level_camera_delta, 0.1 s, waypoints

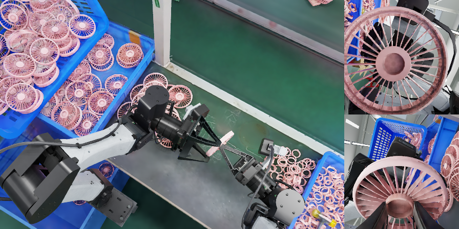R 136 664 174, -69 -5 72, 17 96 23, 26. L 94 652 170, 87 6 -50, 16 -98 15, 97. Camera 868, 0 93 38, 100 0 0

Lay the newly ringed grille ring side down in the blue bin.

R500500500500501500494 L522508522502496500501
